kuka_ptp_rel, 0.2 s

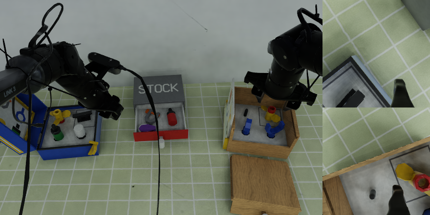R joints 18 118 -94 -17 56 57, 462 -211 105, 30 -17 -94, -53 -85 -2, 50. L joints -9 117 -90 -14 48 32, 466 186 87, 28 -21 -94, -56 -83 2, 44. Camera 24 42 581, 67 2 -74, -1 -100 -4

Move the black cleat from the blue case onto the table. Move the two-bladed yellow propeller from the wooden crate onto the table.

R: PTP_REL {A1 0.00, A2 -0.05, A3 0.19, A4 -0.19, A5 -0.11, A6 0.17}
R: GRIP(50.3)
L: PTP_REL {A1 4.76, A2 1.74, A3 -2.24, A4 -5.12, A5 3.49, A6 13.43}
L: GRIP(44.3)
